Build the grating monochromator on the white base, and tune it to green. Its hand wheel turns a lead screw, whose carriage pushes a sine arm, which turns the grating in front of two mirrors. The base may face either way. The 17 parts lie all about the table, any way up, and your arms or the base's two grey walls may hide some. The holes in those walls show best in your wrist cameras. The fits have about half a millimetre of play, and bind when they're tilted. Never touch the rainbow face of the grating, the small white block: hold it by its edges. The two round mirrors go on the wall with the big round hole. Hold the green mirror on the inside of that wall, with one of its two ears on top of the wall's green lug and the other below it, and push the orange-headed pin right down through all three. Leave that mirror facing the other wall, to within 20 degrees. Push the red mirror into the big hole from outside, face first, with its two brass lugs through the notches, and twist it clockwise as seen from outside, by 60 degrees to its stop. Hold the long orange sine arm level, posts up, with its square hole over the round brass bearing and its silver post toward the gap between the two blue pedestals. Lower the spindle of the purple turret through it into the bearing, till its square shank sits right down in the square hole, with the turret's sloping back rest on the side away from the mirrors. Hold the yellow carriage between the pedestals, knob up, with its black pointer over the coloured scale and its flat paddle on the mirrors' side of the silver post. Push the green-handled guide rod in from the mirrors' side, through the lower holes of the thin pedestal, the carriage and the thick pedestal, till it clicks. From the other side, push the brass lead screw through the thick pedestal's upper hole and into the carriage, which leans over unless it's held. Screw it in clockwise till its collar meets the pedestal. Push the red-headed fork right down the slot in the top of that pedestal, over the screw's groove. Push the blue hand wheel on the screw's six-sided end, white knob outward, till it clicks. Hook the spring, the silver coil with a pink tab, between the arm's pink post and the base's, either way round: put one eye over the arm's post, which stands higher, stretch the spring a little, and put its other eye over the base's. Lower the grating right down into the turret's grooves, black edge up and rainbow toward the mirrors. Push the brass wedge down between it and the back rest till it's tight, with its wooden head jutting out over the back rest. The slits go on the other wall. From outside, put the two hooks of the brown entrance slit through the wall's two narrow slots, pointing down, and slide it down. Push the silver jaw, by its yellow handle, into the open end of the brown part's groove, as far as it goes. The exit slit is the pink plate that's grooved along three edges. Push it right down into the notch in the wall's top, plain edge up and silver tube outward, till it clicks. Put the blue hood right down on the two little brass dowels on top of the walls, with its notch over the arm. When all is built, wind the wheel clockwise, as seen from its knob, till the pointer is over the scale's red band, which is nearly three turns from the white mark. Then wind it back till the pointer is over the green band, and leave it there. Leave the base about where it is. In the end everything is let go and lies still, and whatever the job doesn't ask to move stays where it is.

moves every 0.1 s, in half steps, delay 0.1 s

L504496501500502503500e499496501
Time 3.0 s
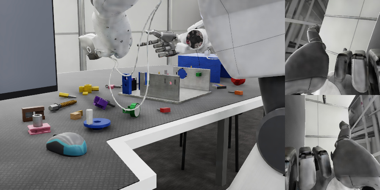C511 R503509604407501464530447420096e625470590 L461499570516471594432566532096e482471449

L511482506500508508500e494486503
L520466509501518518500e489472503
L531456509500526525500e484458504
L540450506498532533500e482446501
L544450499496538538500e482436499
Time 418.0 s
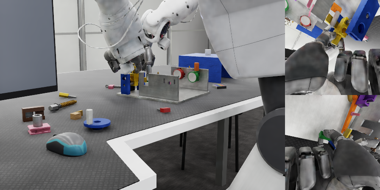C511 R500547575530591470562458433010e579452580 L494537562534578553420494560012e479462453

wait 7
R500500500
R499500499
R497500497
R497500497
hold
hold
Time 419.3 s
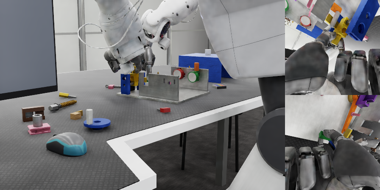C511 R500547575530591471561458433010e579452580 L494537562534578553420494560012e479462453

hold
R497500497
R499500496
R499500496
R496500496
R496500496
R497500494
R499500496
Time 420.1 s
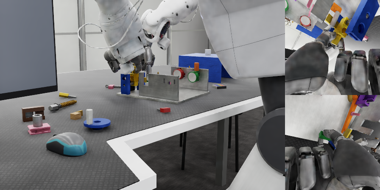C511 R500547575530591471561458433010e579452579 L494537562534578553420494560012e479462453

R497500497
R497500497
R497500497
R497500497
R499500496
R499500496
R497500497
R497500497
R497500497
R497500497
R499500496
R499500496
R497500497 L503500497504498507491
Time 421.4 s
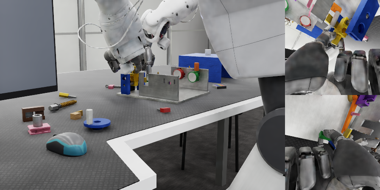C511 R500547575530591471561458433010e579452579 L494537562534578553420494560012e479462453

R497500497 L504500496508498511491
R497500497 L504500496510498513491
R497500497 L507500496511496514491
R499500496 L507500496511496514491
R499500496 L506500497511496514491
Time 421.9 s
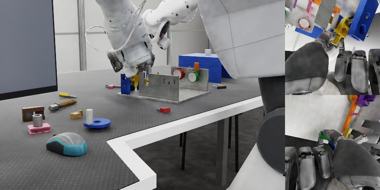C511 R500547575530591471561458433010e579452579 L495538561523577560420480557012e480463453

R497500497 L504500499507498507491
R497500497 Le503512492
R497500497 Le501510490
R499500496
R499500496
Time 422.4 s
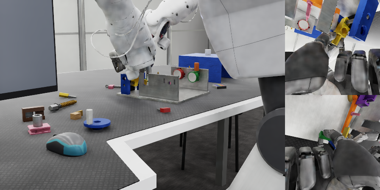C511 R500547575530591471561458433010e579452579 L495538560519575563420474555012e480464453

R497500497
R497500497
R497500497
R499500496
R499500496
R497500497
R497500497
R499500496
R499500496499500501521 L500500500500500500523
R497500497499500501521 L500500500500500500523
R497500497499500501515 L500500500500500500516
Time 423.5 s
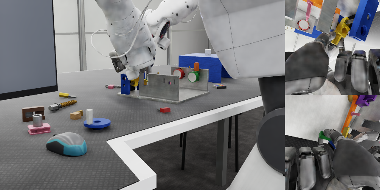C511 R500547575530591471561458433018e579452579 L496538560519575563421474555020e480464453

hold
hold
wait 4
R499488501 L497494494
R496476504 L496490490
R494474506 L494488491
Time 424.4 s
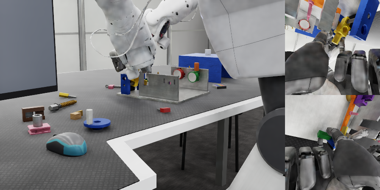C511 R499546575530591470562458433026e579451580 L496537560520575563421474555029e480464452

R496476504 L496488493
R497478506 L497490492e501506476
R497480506 L497492492e500510475
R499484504 L496496490
R499486504 L497492494
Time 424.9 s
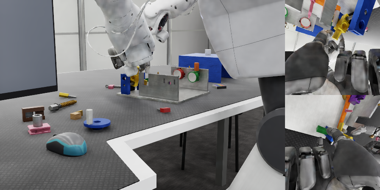C511 R498540576529591470562458433026e579448580 L495534558519575563420474555029e479464447

R499486504e493482496 L497492494
R497486503e492482494 L497492494
R497488500 L499494496
R499490501 L499494496e503508486
R500490503 L499496496e503510486
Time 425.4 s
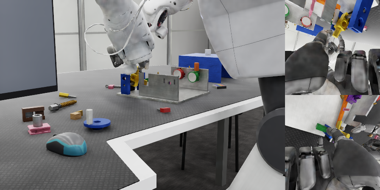C511 R497536576529591470562458433026e579445580 L494532556519575563421474555029e479463445

R499492501 L499498496
R499492501 L500496497
R500492503 L500496497
R500494503 L499496499
R500494503 L499496499
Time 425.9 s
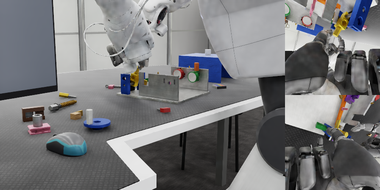C511 R497534577529591470562458433026e579443580 L494532555520575563420474555029e479464443

R499492501e494488494 L499496496
R499492501e494486494 L499496496
R499494501 L499496499e503508489
R499494501 L500496497e503508489
R499492501 L500498494
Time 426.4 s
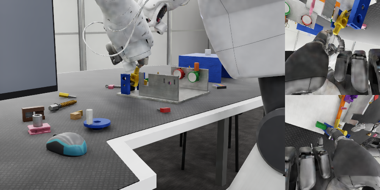C511 R497532577530591470562458433026e578441579 L493531555519575563420474555029e479464442

R499492501 L500496497
R500496500
hold
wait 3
R508492511497500500500e508496506
R527470538492500503500e534482523
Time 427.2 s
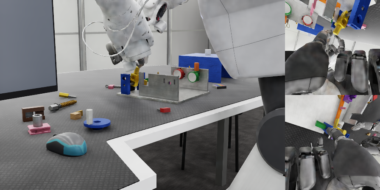C511 R497531578530591470562458434026e580440580 L494530554519575563421474555029e480464441

R554440568486502506500e566464538
R579416582479504510500e597454547
R596400580473504515500e621454546
R604392565469504520500e633458537
R604392546466502523500e633470523
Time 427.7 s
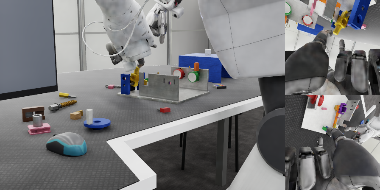C511 R515510595521585452565452441026e601431589 L494530554519575563421474555029e480464441

R595404524469502523500e622482512
R575426510474502520500e596492503
R544456504484500513500e557498500
R517484503496500504500e520500500
R503498500
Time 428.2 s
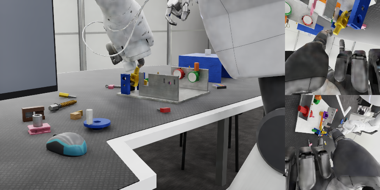C511 R534490600507575434572451452026e625427592 L494530554519575563421474555029e479464441

hold
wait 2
L493502496497502500500e499492499
L475508480489502503500e493472496
L451512462479502507500e489450491
L431508445472502506500e487432484
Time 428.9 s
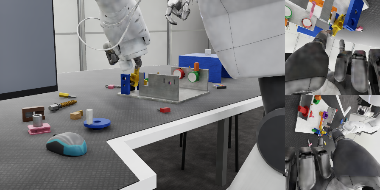C511 R534489600507575435572451451026e626427592 L490532551519579558422477558029e479460440

L417500430469500503500e490424479
L411492425472496500500e496424473
L420488428477492497500e500434472
L438484440484490496500e503450475
L465488462490494496500e504470482
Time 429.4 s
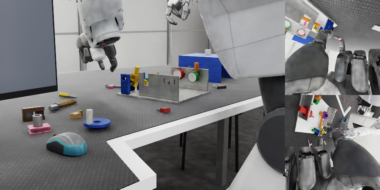C511 R534489600507575435572451451026e626427592 L470531533518591537420492559029e477443434

L486494486e501490493
hold
hold
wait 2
L494506491499498499500e500498500
L473522470493494496500e500490503
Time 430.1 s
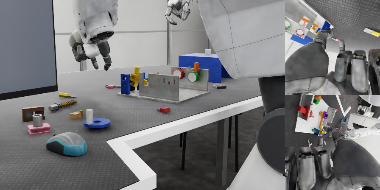C511 R534489600507575435572451451026e626427592 L466530529519592534419495558029e477439432

L445534442487488496500e500480508
L421534418484484496500e501470510
L401524403484480496500e503466508
L393508398487478499500e504466507
L397494402492480503500e506466506
